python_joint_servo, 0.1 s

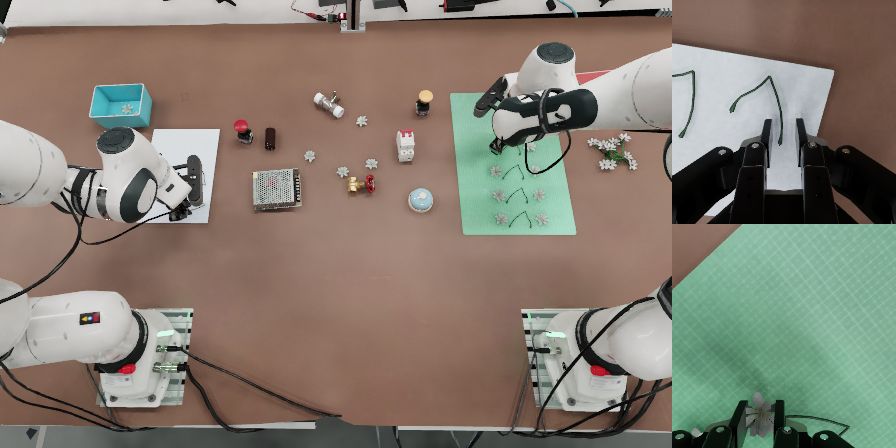R joints 21 21 -6 -130 1 149 -34, 512 -400 33, -2 -3 -100, 75 -67 0, 23. L joints 9 2 -19 -165 0 166 71, 341 458 31, -1 0 -100, -99 -14 1, 23. Camera -53 25 1032, 33 3 -94, 0 -100 -3
right.servo_j([0.363, 0.367, -0.109, -2.264, 0.021, 2.607, -0.598])
right.gripper.move(0.023)
left.servo_j([0.154, 0.038, -0.338, -2.877, -0.006, 2.902, 1.238])
left.gripper.move(0.023)

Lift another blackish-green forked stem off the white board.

right.servo_j([0.336, 0.418, -0.083, -2.229, 0.056, 2.647, -0.648])
right.gripper.move(0.000)
left.servo_j([0.150, 0.093, -0.310, -2.868, 0.075, 2.951, 1.177])
left.gripper.move(0.022)
